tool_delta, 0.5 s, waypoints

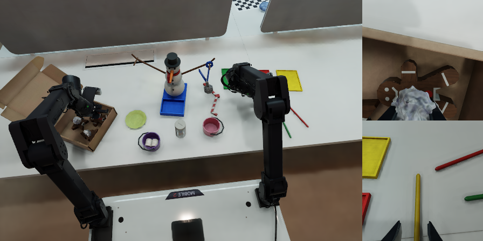R 371 776 559, 86 50 1, 1 0 -100, 26. L -393 774 473, 4 97 25, 99 0 -16, 26. Camera 824, -2 87 49, 100 2 0

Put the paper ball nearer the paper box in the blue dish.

R500500500500500500499 L535587466481519518493
